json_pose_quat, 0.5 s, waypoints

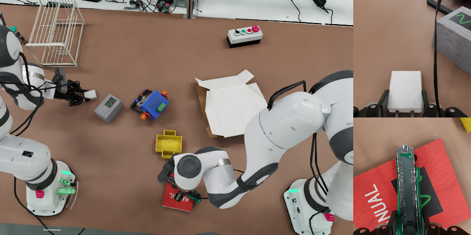R -10 -29 39, 0 0 -100, 87 -50 0, 35. L 404 481 15, 26 -68 -68, -93 -36 0, 45. Camera -200 1 1110, 43 3 -90, 8 -100 1
{"right": {"position": [-0.010, -0.029, 0.039], "rotation": [0.001, 0.866, 0.500, -0.001], "gripper": 0.035}, "left": {"position": [0.404, 0.481, 0.015], "rotation": [0.225, 0.756, -0.520, 0.329], "gripper": 0.045}}

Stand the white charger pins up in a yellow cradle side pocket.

{"right": {"position": [-0.009, -0.044, 0.069], "rotation": [0.003, 0.891, 0.454, 0.001], "gripper": 0.000}, "left": {"position": [0.385, 0.459, 0.075], "rotation": [0.236, 0.782, -0.500, 0.288], "gripper": 0.005}}
